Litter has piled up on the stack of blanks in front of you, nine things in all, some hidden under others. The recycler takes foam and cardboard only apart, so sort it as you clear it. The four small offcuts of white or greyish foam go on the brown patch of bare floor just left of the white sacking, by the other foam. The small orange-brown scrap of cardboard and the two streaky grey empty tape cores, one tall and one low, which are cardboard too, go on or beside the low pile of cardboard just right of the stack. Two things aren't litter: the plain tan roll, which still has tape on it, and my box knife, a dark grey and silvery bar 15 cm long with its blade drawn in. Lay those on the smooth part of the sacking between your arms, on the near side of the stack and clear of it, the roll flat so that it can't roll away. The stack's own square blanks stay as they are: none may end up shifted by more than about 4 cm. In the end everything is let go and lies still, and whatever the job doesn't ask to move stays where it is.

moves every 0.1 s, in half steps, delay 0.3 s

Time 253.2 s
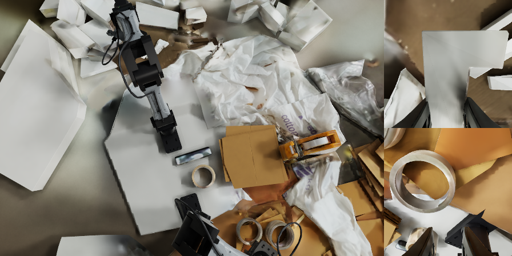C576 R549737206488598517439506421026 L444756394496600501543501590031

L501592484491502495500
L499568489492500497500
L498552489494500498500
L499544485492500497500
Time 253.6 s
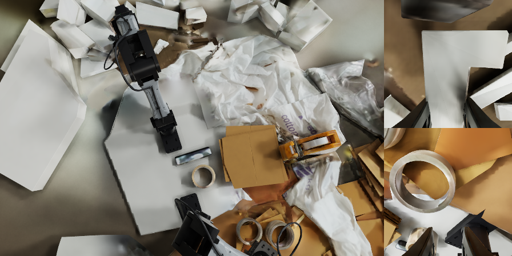C576 R549737206488598517439506421026 L442768396496600502544500590031

L503542478489500496500
L505542474487500494500
L505542474487500495500
L505542474487500495500
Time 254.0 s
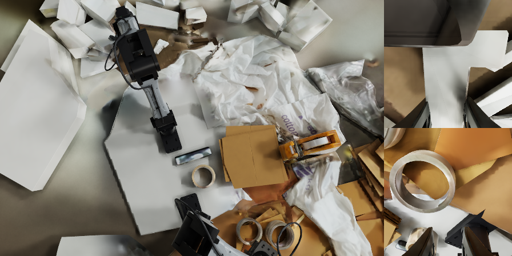C576 R549737206488598517439506421026 L441770398494600506544497590031

L505542474487500495500
L503536478489500496500
L500520487494500498500
L498508495
hold
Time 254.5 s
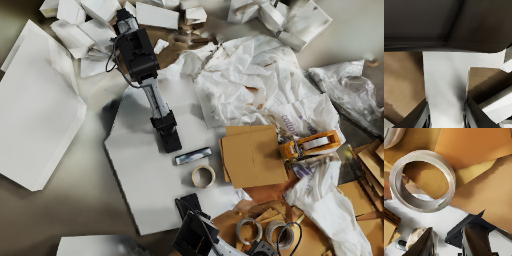C576 R549737206488598517439506421026 L442773396496600502544500590031

hold
hold
L500502500500500500516
L500500500500500500516
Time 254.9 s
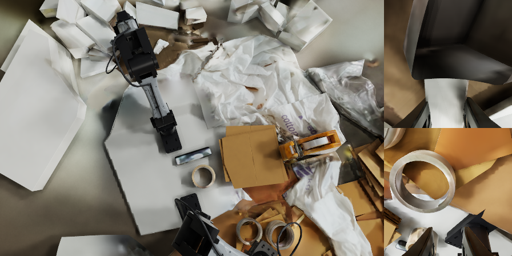C576 R549737206488598517439506421026 L442775395496600501544501590031

L500500500500500500509
hold
hold
hold
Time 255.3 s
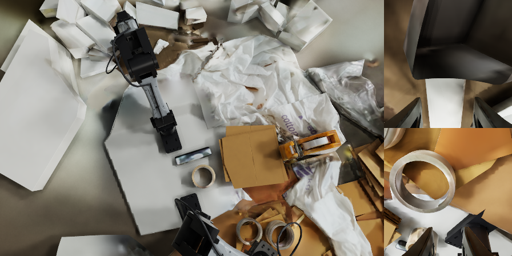C576 R549737206488598517439506421026 L442775395496600501544501590046

L496472511506500502500
L490446524511500504500
L488410530513500505500
L485378537517500506500
L486356542520500509500
L487348538522500510500
L492368523517500506500
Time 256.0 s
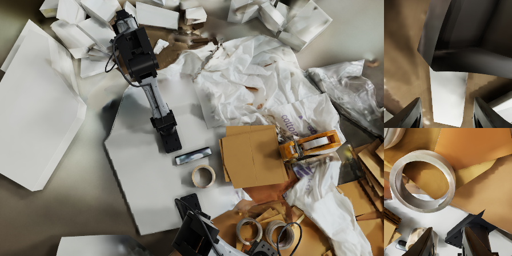C576 R549737206488598517439506421026 L442771394497600498544503590046

L499390510511500504500
L503424499506500502500
L504444495504500501500
L502454501508500503500
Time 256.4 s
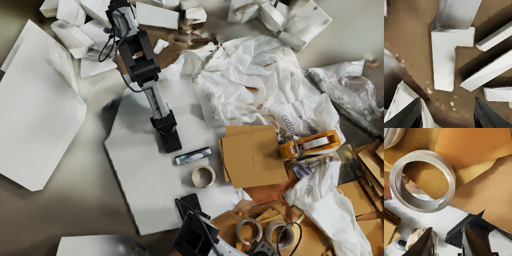C576 R549737206488598517439506421026 L441755396497600500544502590046

L499456510511500504500
L497456514513500505500
L497456514513500505500
L497456514513500505500
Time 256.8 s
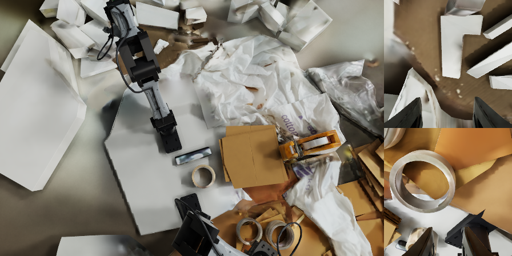C576 R549737206488598517439506421026 L442752394499600495544505590046

L497456514513500505500
L498462512511500504500
L499474508508500503500
L501490503
hold
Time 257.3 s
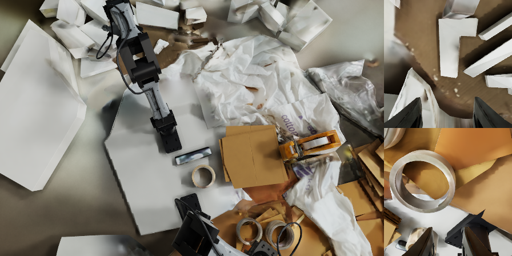C576 R549737206488598517439506421026 L442749395497600499544502590046

hold
hold
hold
hold
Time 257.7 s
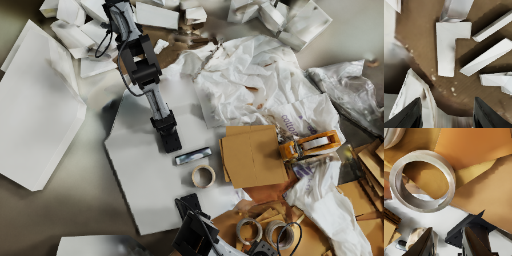C576 R549737206488598517439506421026 L441746395496600501544501590046

hold
hold
hold
hold
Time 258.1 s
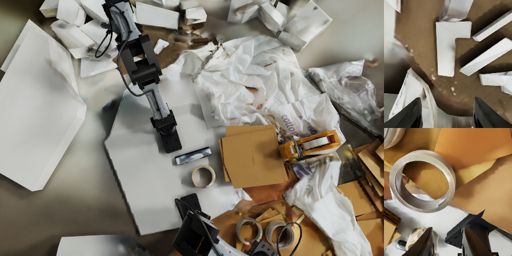C576 R549737206488598517439506421026 L442746395496600501544501590046

hold
hold
hold
hold
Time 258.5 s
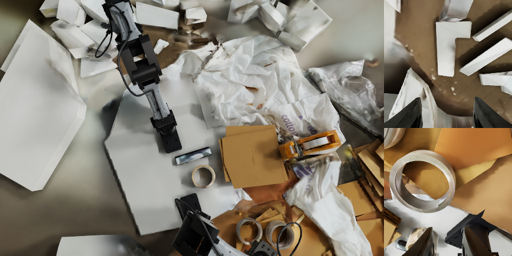C576 R549737206488598517439506421026 L442746395497600501544501590046

done
